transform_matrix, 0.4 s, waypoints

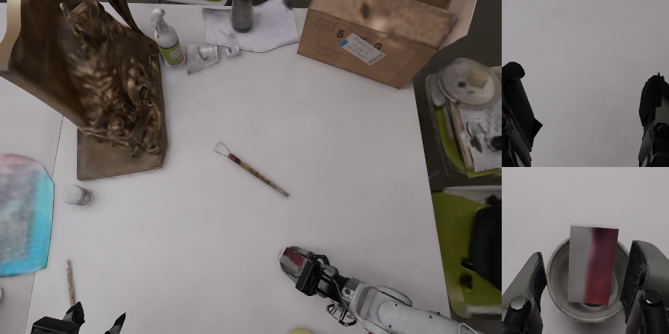R 406 -17 93, 43 73 -53, 87 -50 1, 59. L 329 418 242, 75 -16 -64, -22 -98 0, 80. Camera 461 99 940, 25 -1 -97, -3 -100 0
right matrix: 0.261 0.866 0.426 0.406 0.462 -0.500 0.733 -0.017 0.848 0.005 -0.531 0.093; gripper: 0.059
left matrix: 0.624 -0.216 0.751 0.329 -0.139 -0.976 -0.165 0.418 0.769 -0.002 -0.640 0.242; gripper: 0.080

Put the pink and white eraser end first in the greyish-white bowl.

right matrix: 0.263 0.865 0.428 0.392 0.457 -0.502 0.734 -0.045 0.850 0.003 -0.527 0.150; gripper: 0.074
left matrix: 0.625 -0.216 0.751 0.329 -0.139 -0.976 -0.165 0.418 0.768 -0.001 -0.640 0.242
